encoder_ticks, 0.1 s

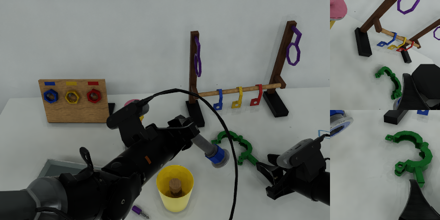R joints 3 117 -26 -33 -58 2, 362 -182 36, 74 48 -47, 54 -84 -1, 30. L joints -43 96 -44 -21 -30 -33, 360 13 174, 79 -51 -35, -16 -72 67, 33. Camera 10 33 579, 70 2 -71, -1 -100 -4
2085,3380,1752,1675,1385,2068,30,1558,3142,1551,1814,1710,1669,33

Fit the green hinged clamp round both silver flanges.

2081,3383,1747,1660,1371,2069,30,1558,3142,1551,1814,1710,1669,0
